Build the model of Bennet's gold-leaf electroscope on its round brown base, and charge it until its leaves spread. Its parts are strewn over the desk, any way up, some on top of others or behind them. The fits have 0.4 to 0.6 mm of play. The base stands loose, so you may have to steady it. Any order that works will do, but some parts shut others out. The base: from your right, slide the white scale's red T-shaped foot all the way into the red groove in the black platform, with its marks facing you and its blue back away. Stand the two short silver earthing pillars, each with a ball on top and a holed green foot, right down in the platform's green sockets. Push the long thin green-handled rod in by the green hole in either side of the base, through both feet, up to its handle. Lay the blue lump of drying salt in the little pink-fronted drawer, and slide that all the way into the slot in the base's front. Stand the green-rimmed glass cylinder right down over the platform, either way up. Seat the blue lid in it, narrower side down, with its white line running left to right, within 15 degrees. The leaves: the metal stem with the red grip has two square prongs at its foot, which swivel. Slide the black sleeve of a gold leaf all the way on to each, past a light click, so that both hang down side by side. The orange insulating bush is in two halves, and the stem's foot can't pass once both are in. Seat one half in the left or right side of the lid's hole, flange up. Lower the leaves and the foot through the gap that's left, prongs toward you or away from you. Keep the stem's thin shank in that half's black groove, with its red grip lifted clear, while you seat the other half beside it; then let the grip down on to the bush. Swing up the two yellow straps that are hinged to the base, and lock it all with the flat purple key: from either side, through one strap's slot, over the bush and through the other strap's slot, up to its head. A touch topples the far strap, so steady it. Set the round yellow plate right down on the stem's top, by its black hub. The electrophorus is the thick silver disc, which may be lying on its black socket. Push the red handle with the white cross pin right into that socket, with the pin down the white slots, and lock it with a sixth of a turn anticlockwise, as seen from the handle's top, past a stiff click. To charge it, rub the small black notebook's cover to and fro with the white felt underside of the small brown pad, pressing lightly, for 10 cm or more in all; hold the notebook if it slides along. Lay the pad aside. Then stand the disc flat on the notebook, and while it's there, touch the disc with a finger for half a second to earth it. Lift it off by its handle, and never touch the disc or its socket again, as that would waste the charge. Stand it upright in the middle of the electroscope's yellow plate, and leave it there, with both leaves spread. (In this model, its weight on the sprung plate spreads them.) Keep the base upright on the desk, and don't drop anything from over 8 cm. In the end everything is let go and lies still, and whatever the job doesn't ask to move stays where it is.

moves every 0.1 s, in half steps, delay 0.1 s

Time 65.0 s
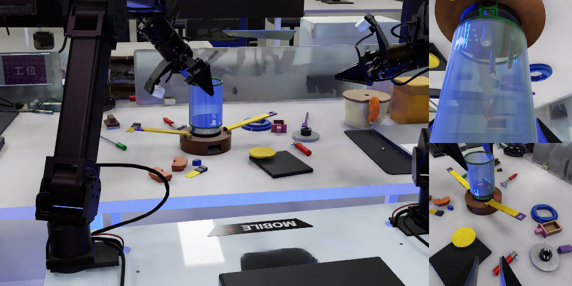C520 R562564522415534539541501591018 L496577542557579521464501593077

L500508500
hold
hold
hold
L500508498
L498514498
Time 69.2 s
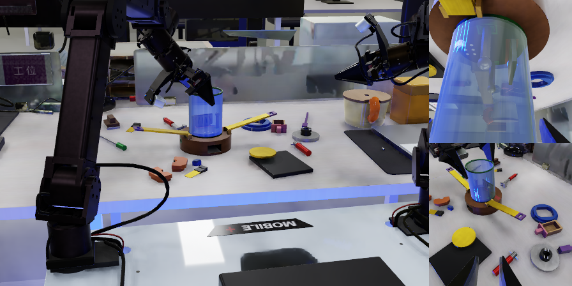C520 R562564523415535539542501591025 L495581541558578521464501593087

R483520593466512475540 L466446487504500501500
R477532616457518469535 L457428483506502499500
R466548620457524463523 L470392478531512490500
R460556614459526461509 L487366473551522480500
R458560598466524465500 L502354468568528475500
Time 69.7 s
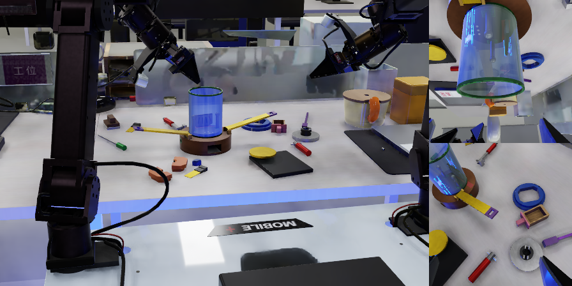C520 R555570546428561533551515585086 L488564537562573528467492594087

R459560583474524466500 L507360465572530476500
R450566578480524465500 L506370452573530480500
R439572581483526464500 L503372445575530485500
R430580574487528463500 L504398450562524488500
R428584565490530461500 L504424460551520492500
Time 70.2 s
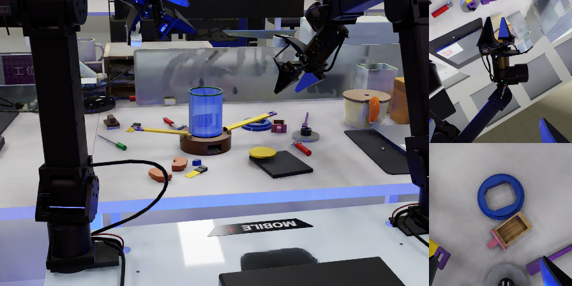C520 R541586567453583529568513573087 L488531524580541544482447583087

R442568545497526467500 L502466482527510497500
R459552530499520473500 L500486498512504500500
R484522517501514486500 L501500506
R502506511501508494500 L501500506
R509498506501504496500 L501500506
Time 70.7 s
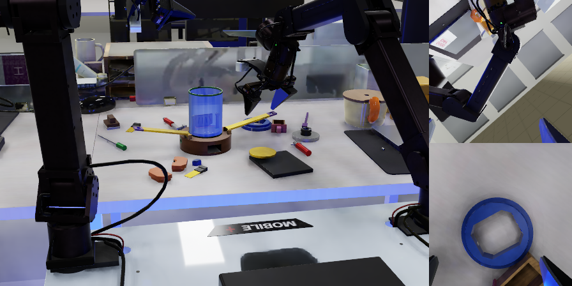C520 R528600575474592530577501564087 L489524520584532544485435575087

R507496506 L501502506
R507498504 L501500506
R505500503 L499500504
R504500503 L499498504
hold
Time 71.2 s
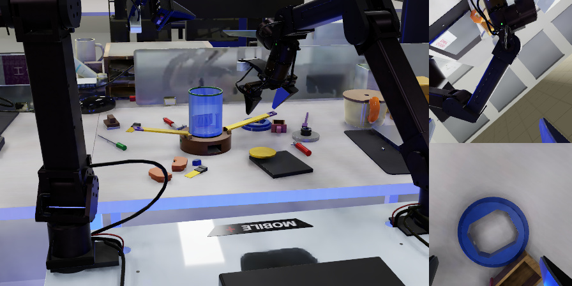C520 R529599575475592531578500563087 L489524520584532544485435574087

hold
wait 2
R497508504
R494518507
R494528509
R491528513502502500500
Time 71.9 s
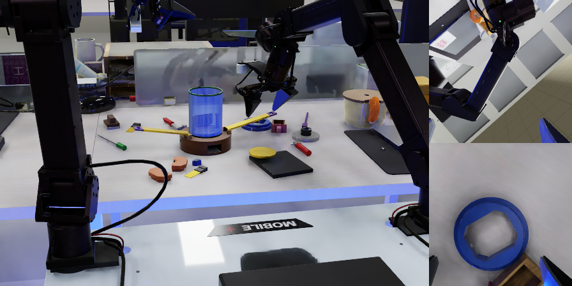C520 R529602576476592530578500562087 L489524520584531544485434574087

R492524511
R494516507
R494512507
R494514507
R493516507
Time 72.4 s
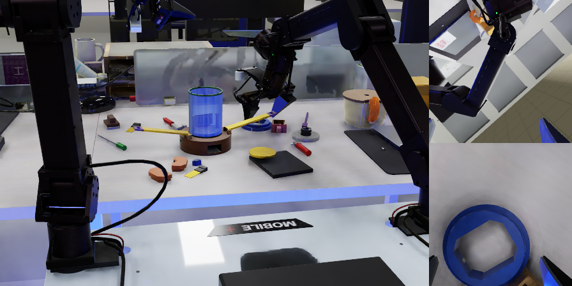C520 R528607578476592531579500561087 L489524520584532544485434574087

R493510507
R493508507
R493510507
R495506505
R495502503
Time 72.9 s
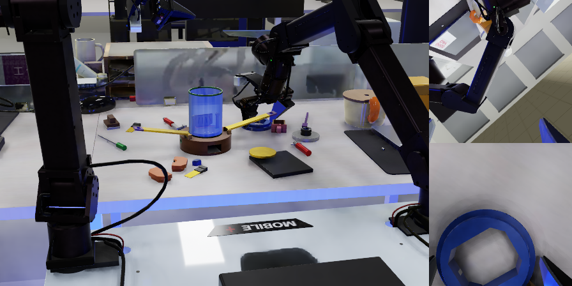C520 R528610579477592531579500561087 L489524520584532544485434574087

R495498503
R495498503
R495498503
R496498501
hold
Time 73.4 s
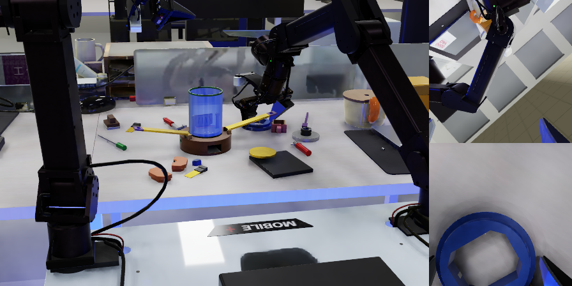C520 R527610579476592531579500561087 L489524520584532544485434574087

hold
hold
R500500500500500500460
R500500500500500500460
R502500500500500500460
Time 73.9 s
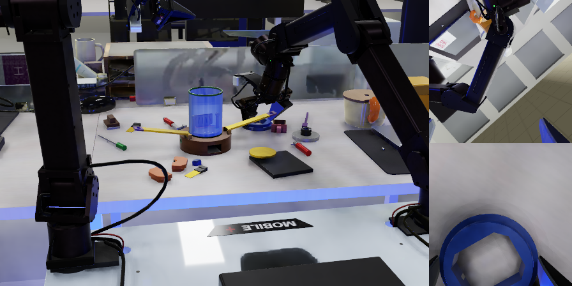C520 R527610579476592532579499561081 L489524520584532544485434574087

R500500500500500500460
R500500500500500500460
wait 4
R501496504 L513504507
R500490510 L526510513
R497472514 L533512517500500498500
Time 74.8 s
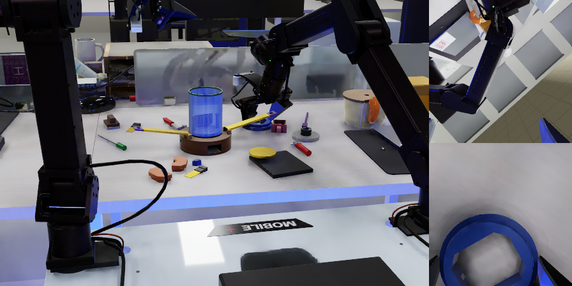C520 R527609580476592532579499561081 L490524521584531545486434574087

R495456513502500502490 L533514519
R475428503507504516490 L520508512
R455406493511508529490 L507504506
R431382480517510546490
R414370472521510557490
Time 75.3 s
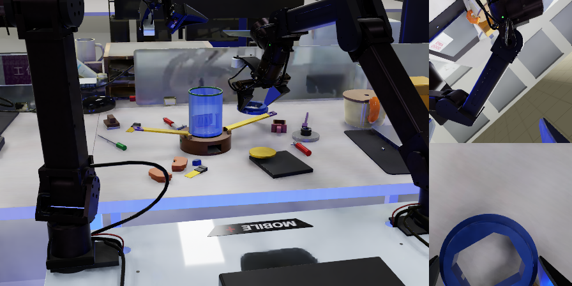C520 R522596581469588537581505558081 L495526524584531545485434573087

R414370460520508563490
R424368454517508565490
R436368442514504564490
R442366435514500564490
R454370423510494563490
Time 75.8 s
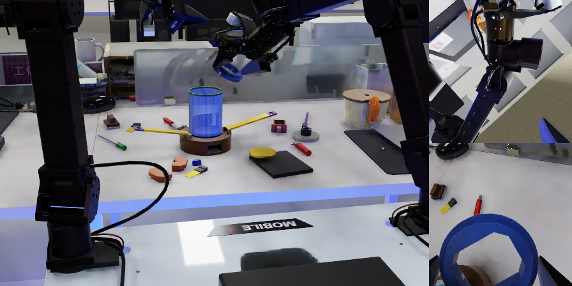C520 R506569569437560549576534555081 L495526524584531545485434574087

R462372415508492563490
R474378405506488560490
R480382398506484560490
R494388391505480558490
R503394386503478556490
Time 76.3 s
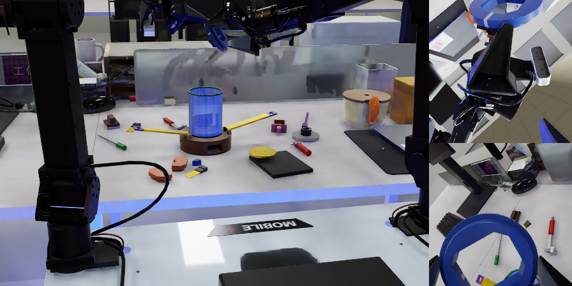C520 R500545546414525545550561561081 L495526524584531545485434574087

R507414405503480544490
R507432426503484535490
R506462462502492519490
R501478484502496509490
R501488496
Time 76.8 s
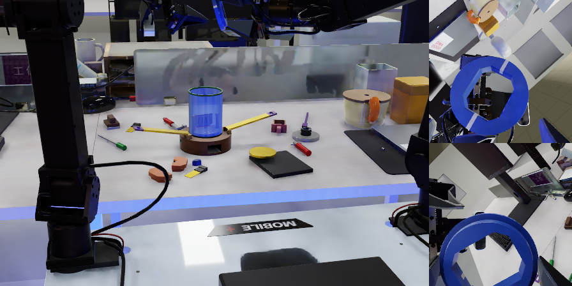C520 R501531530406501535526571565081 L495526524584531545485434574087

R500490498
R500490498
R498490498
R500492498
R500492498
R500494500
hold
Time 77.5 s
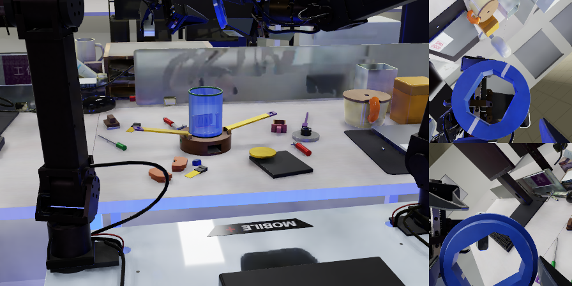C520 R501530529406500535525571566081 L495526524584531545485434574087

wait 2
L507504506500502498500
L514506509
L522508515498504498500
L523510517
L521508517498502498500
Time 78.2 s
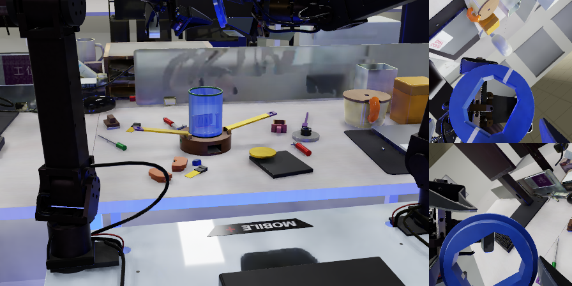C520 R501530529406500535525571566081 L498528526585530543486435574087

L518502512
L514502511
L513502509
L511502508
L511502508
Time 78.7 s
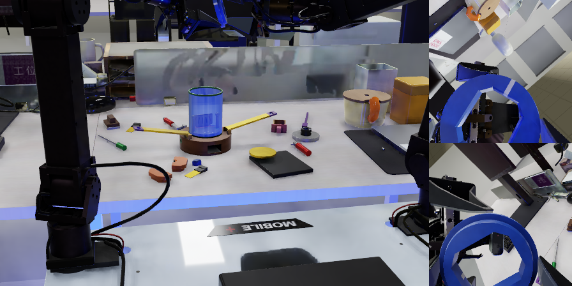C520 R501530529406500535525571566081 L501529528586530542486435575087

L513502509
L509500508
L503500505
hold
hold
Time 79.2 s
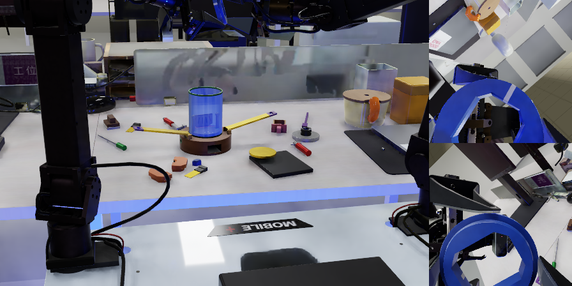C520 R501530529406500535525571566081 L503530529586530542486435575087

hold
L499498504
L499496506502502500500
L499498504
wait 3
L500500498498502500460
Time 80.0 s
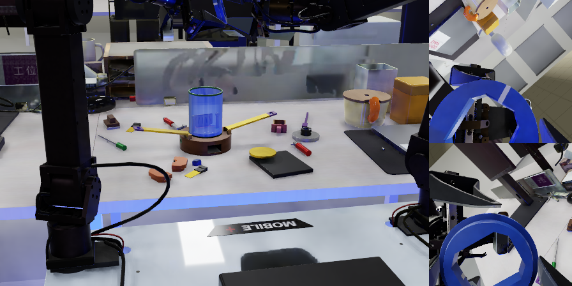C520 R501530529406500535525571566081 L503529530586529542486434574087

L500500498498502500460
L500500500500500500460
L500500498500500500460
L500500500500500500460
hold
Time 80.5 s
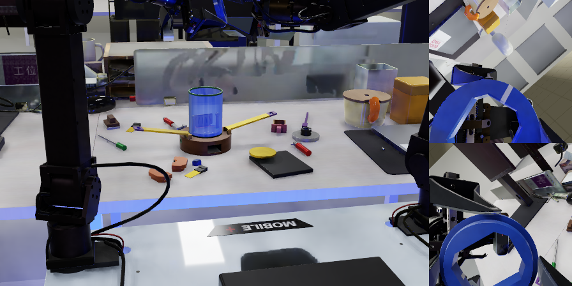C520 R501529529406500535525571566081 L504529529586529542486434574081

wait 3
R500500498500500500514
R500500498500500500508
R500500498500500500506
hold
hold
